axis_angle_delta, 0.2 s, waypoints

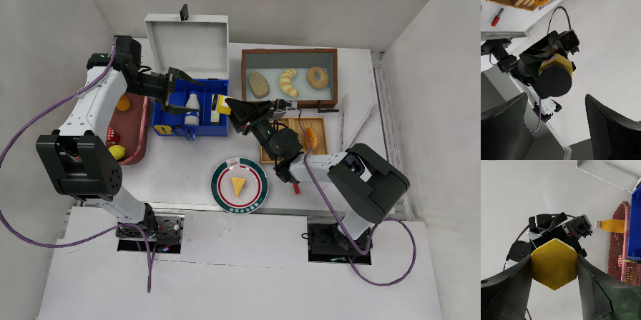R 333 57 243, 78 60 19, 10 17 -98, 48. L 344 156 257, 16 -84 -52, 81 -19 56, 64. Camera -26 25 839, 31 0 -95, 5 -100 2

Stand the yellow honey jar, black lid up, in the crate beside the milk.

right position: 0.0 0.0 0.0; gripper: 0.5
left position: 0.6 -2.5 -0.5; rotation: 0.93 0.32 -0.17 0.5; gripper: 6.4
